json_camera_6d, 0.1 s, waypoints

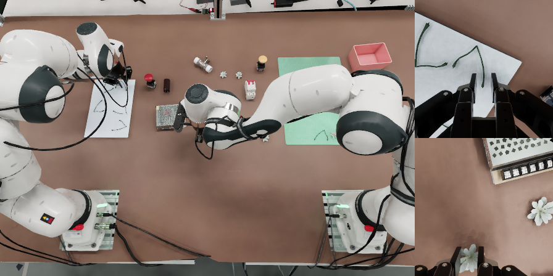R -19 -20 1069, 2 31 95, 19 -93 31, 22. L -391 -252 1153, 3 33 94, 91 -39 11, 23. Camera 1032, -3 -33 -94
{"right": {"position": [-0.019, -0.020, 1.069], "rotation": [-0.982, -0.169, 0.081, 0.185, -0.934, 0.305], "gripper": 0.022}, "left": {"position": [-0.391, -0.252, 1.153], "rotation": [-0.407, -0.858, 0.312, 0.913, -0.394, 0.108], "gripper": 0.023}}

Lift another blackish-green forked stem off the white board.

{"right": {"position": [0.016, -0.027, 1.037], "rotation": [-0.980, -0.175, 0.090, 0.195, -0.928, 0.317], "gripper": 0.000}, "left": {"position": [-0.391, -0.252, 1.154], "rotation": [-0.405, -0.860, 0.311, 0.914, -0.391, 0.110], "gripper": 0.022}}
